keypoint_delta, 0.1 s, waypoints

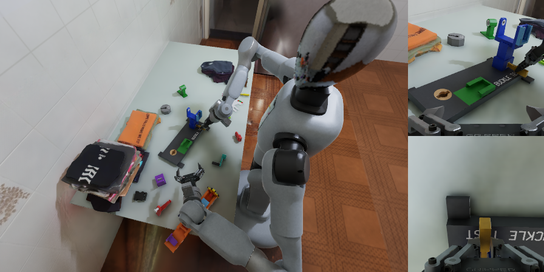R -17 1001 760, -42 87 26, -49 2 -87, 13. L -81 895 433, -14 41 90, 96 -16 22, 102. Camera 1041, 0 82 57, 100 0 0

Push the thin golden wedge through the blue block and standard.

R493500504494499490506498513 L499500499501500500501500501
